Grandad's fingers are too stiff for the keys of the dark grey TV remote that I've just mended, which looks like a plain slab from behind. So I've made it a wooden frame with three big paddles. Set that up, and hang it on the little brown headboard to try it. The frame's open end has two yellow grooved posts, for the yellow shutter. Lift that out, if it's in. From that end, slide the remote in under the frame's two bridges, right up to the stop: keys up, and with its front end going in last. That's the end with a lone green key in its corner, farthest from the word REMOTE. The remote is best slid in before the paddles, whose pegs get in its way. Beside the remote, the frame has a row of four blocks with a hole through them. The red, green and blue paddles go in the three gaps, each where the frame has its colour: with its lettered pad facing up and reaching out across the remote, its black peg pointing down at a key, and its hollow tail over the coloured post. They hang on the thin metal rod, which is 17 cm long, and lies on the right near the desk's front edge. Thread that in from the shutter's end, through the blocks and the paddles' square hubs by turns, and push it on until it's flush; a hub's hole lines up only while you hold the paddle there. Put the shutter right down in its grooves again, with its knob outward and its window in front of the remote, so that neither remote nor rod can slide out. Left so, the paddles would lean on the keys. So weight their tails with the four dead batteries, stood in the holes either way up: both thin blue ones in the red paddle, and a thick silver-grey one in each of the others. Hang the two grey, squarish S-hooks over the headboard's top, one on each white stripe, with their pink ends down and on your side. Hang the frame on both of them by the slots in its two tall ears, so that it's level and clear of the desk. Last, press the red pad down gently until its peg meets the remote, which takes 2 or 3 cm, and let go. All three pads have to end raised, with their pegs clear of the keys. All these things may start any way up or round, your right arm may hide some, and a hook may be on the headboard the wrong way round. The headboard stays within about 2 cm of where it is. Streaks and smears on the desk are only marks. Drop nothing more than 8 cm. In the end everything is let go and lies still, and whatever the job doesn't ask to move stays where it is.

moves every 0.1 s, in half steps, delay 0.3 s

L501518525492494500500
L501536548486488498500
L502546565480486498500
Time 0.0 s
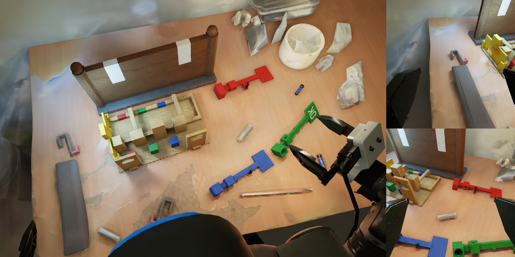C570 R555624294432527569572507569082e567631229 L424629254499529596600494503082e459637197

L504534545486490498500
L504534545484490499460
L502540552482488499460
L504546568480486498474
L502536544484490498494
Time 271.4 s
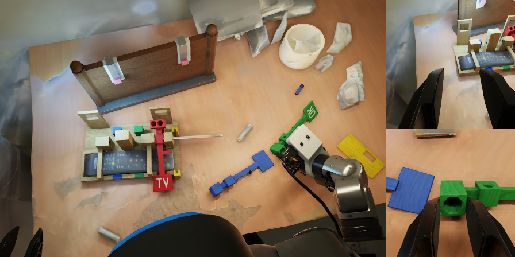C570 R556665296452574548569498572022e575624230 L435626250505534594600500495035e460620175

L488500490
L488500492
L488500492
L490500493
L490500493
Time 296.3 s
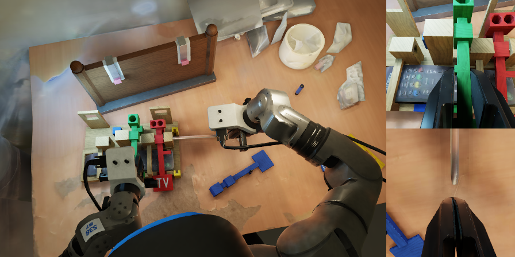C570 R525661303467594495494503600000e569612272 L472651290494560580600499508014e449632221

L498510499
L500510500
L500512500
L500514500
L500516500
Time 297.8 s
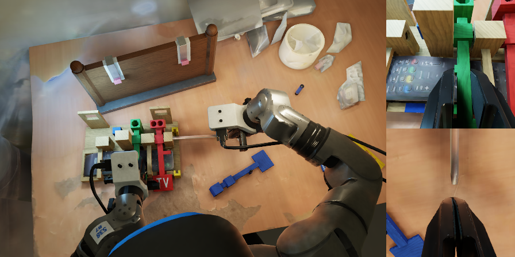C570 R525661303467594495494503600000e569612272 L472658290493560580600500509014e450634218

hold
L502496501
L502494501
L502494501
L504494501
L502496501
L502496501
L502496501
L502496501
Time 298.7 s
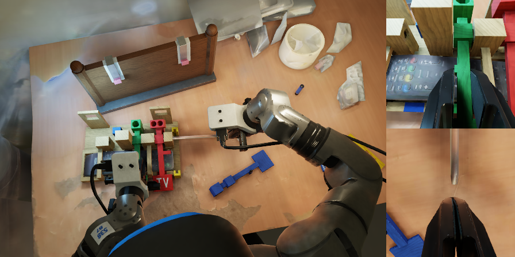C570 R525661303467594495494503600000e569612272 L472659290493560580600500508014e450634218

L502496501
L502496501
hold
hold
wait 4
R489500501
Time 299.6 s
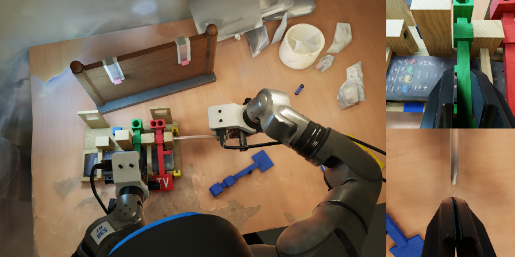C570 R525661303467594495494503600000e569613273 L472658290494560580600499508014e450634218

R479500500
R475500501
R480502498
R482502499
R478502498
R472500496
R470500496
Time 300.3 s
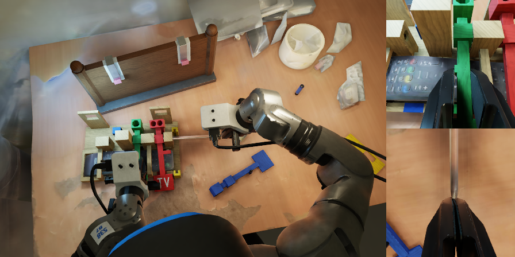C570 R521661303467594495496504600000e566614274 L472658290493560580600500509014e450634218

R468498495 L506500500
R474500497 L506502500
R480500498 L506502500
R478502498 L504502499
R481500501 L504502499
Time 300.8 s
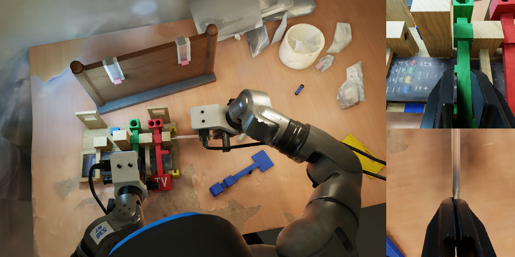C570 R515661302466594495495504600000e562615276 L471658290492560580600500509014e450634218

R483500501 L504502499
R485500502 L504502499
R491500502 L504502499
R491500502 L504502499
R489498501 L504502499
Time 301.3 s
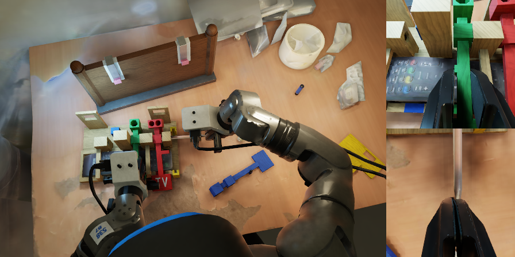C570 R511661302466594494495504600000e559616277 L471658290493559580600500509014e450634218

R485498500 L504502499
R484498499
R484496499
R484496499504494501500
R484496498503494503500
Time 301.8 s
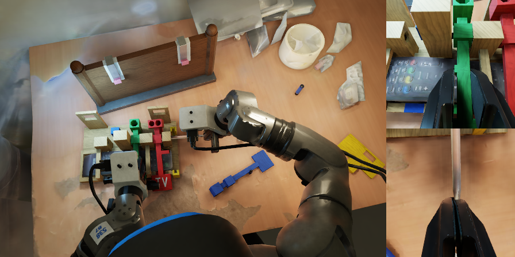C570 R511662302468594495497505600000e558616278 L471658290492559580600500509014e450634218

R484494498503494503500
R484494498503494503500
R484494498503494503500
R484494498503494503500
R484494498503494503500
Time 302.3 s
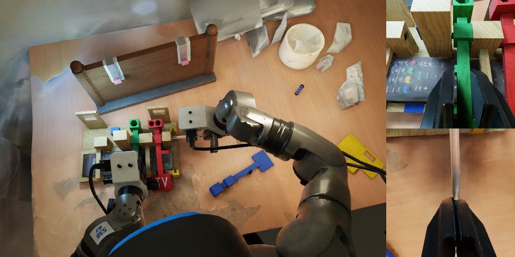C570 R511662302468595495497504600000e557616278 L471658290492559580600500509014e450634218

R484494498503494505500
R484494498503494505500
R484494498501494504500
R484494498501494504500
R484494498501494504500
R488494499503494503500
R492494500503494503500 L500502500
R496494499503494503500 L500504500
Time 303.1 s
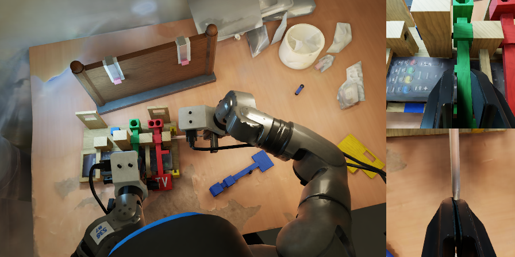C570 R511662302469595495497504600000e557616278 L471658290492559580600500509014e450634218

R499494498501494502500
R506498500 L489502501
R506500502 L485500502503494505490
L485498502503494505490
R502500501 L485498500501494504490
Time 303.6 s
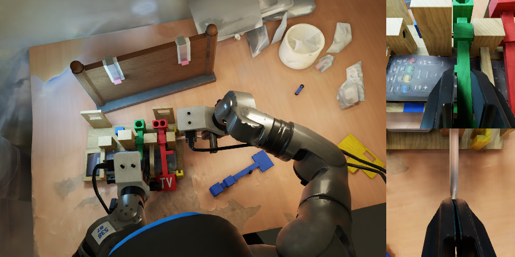C570 R510661302467594496494502600000e558616278 L473659290496560580600498506014e450634218

R500500500 L486498498501494504490
R498500499 L487500496501494504490
R498500499 L486500498501494504490
R496500499 L487500501501494504490
R494500498 L487500502499496504490
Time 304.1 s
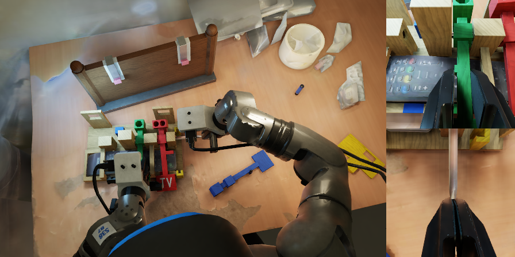C570 R510661302467594496494502600000e558616278 L473659290496559580600498507014e450634218

R494500498 L485498502499496504490
R496502499 L485498500
R496502501 L485498500501494502490
R496500501 L485496500501494502490
R496500501 L485496500501494502490
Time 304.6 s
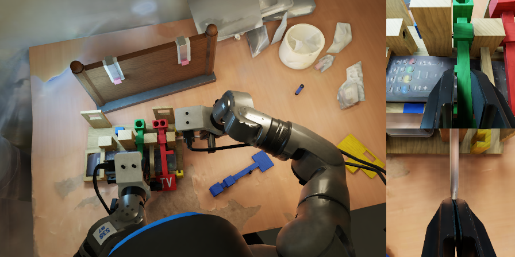C570 R508661302467594495494503600000e557616278 L473659290495559580600499506014e450634218

L485496500501494504490
L485496500501494504490
R503500503 L485496500501494502490
R503500503 L485496500
R503500503 L485496500
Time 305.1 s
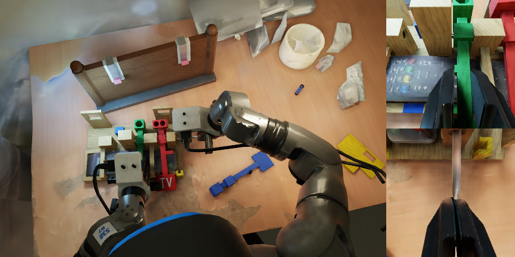C570 R507661301466594494493504600000e556616279 L473659290495559580600499507014e450634218

L485498500
L485498500
L485498500
L487498501
L487498501
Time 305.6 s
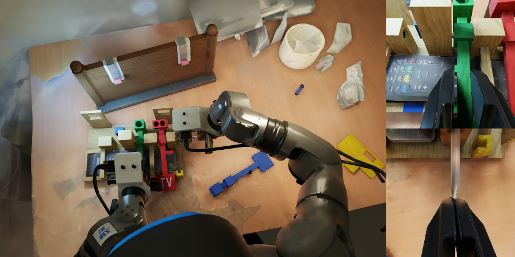C570 R507661302467594495494503600000e556616279 L473659290495559580600498507014e450634218

L487498501
L487498501
L487498501
L487498501499496504514
L489498501499498502511
L491498502499498502508
L493496502
L495496503
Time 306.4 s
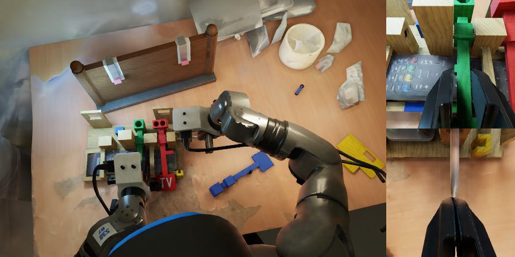C570 R508661302467594495494503600000e556616279 L473659289494560580600499507024e450634218

L495496503
R516484501 L497484489
R530466502 L499474475
R530438496498492508500 L491450460507500491500
R519422485494484513500 L483434458511500484500
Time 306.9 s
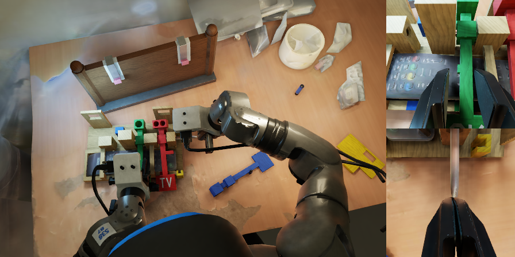C570 R508661302468595496494503600000e556615279 L473659289494560580600500508024e450633217

R504424472493472519538 L471416469518502472508
R494434463491464524538 L467408484526504462508
R499470446490462526527 L460408493528502460500
R508502429491462524507 L461406497530502461500
R505510445495472519500e538500469 L472428503523500471500
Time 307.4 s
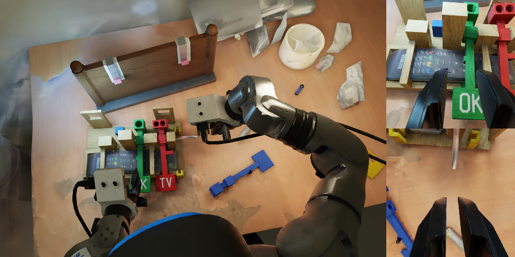C570 R514646301462592491481502598030e565609278 L468647280503555584599486506032e444627207

R503516453499478516500e533498470 L475440501519500476500
R508532448498480516500 L477448500519500476500
R513548431494480515500 L471450494517498476500
R508528459499486512500 L475462499513498483500e498478479
R507528462501486511500 L478466498513498485500
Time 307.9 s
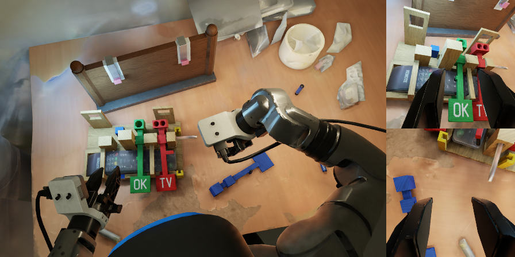C570 R517651288455586477462504592037e572609271 L463633278516540590593462500032e441619196

R513538454499486510500 L480470496514498481500
R519552441497484512500 L479470492517498476500
R510536457497486510500 L482476497513498483500
R504516478498492506500 L485480494517498478500
R501504490 L489482487519500470500
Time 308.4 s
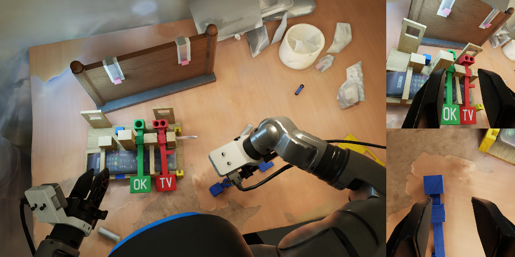C570 R520659277451582471452502588037e577611263 L461627276523527593585448495032e443616190

R503504490 L495494480523500463500
R503504490 L502502480525500463500
R503504490 L512520479525500463500
R505504491 L522536475521504464500
R505504491 L526542474520504466500
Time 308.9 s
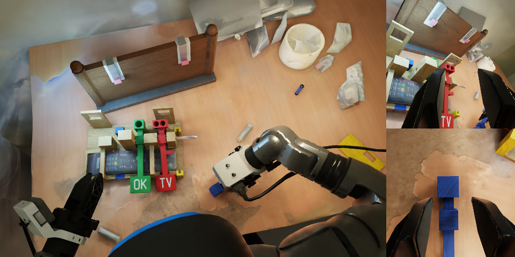C570 R520661275450581470448500586037e578612261 L461624273528506596569430484032e450620185

R503504490 L527540477516504471500
R502504492 L524536480513502477500
R502504492 L516526486506502487500
R504504493 L513522489503502488500
R504504493 L512522489503502488500
